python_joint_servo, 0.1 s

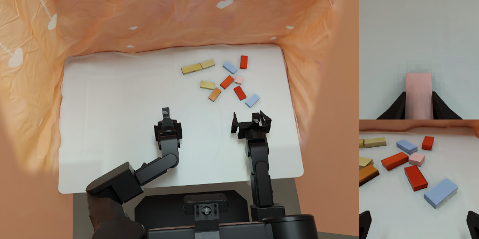R joints 5 6 0 -106 -5 -1 32, 437 -228 55, 93 0 -37, 0 -100 1, 99. L joints 26 -18 -65 99 22 67 -56, 440 86 18, 69 3 -72, 5 -100 0, 26. Camera 79 51 1198, 30 -1 -95, -7 -100 -1
right.servo_j([0.091, 0.098, -0.003, -1.844, -0.084, -0.018, 0.563])
right.gripper.move(0.099)
left.servo_j([0.459, -0.312, -1.135, 1.726, 0.390, 1.166, -0.975])
left.gripper.move(0.026)

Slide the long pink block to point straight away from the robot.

right.servo_j([0.094, 0.099, -0.004, -1.840, -0.085, -0.017, 0.556])
left.servo_j([0.469, -0.315, -1.132, 1.726, 0.386, 1.167, -0.980])
left.gripper.move(0.016)
